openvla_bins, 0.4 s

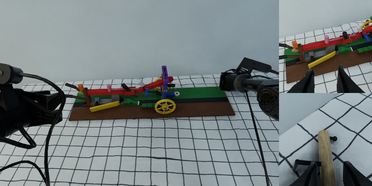R 466 -49 775, 70 -4 71, 65 45 -61, 26. L -184 8 375, 27 -28 92, 96 16 -24, 22. Camera 550, -5 -72 -70

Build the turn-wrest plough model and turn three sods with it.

128 128 128 129 128 128 12 128 128 128 128 128 128 58
